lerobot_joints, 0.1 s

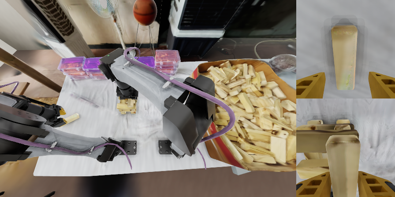R joints 46 109 96 -78 0 46, 249 95 136, -1 0 -100, 0 -100 0, 29. L joints 65 117 85 -58 -1 -55, 158 506 50, -1 1 -100, 86 51 0, 52. Camera 54 1 554, 42 -1 -91, -1 -100 0
{"right_j1.pos": 45.8, "right_j2.pos": 109.3, "right_j3.pos": 96.4, "right_j4.pos": -77.6, "right_j5.pos": -0.2, "right_j6.pos": 45.7, "right_grip.pos": 31, "left_j1.pos": 65.4, "left_j2.pos": 117.3, "left_j3.pos": 85.2, "left_j4.pos": -57.8, "left_j5.pos": -0.5, "left_j6.pos": -55.3, "left_grip.pos": 56}

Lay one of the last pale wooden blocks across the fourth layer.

{"right_j1.pos": 45.6, "right_j2.pos": 109.5, "right_j3.pos": 92.4, "right_j4.pos": -73.1, "right_j5.pos": -0.5, "right_j6.pos": 45.4, "right_grip.pos": 8, "left_j1.pos": 65.5, "left_j2.pos": 118.9, "left_j3.pos": 82.5, "left_j4.pos": -53.8, "left_j5.pos": -0.3, "left_j6.pos": -55.1, "left_grip.pos": 56}
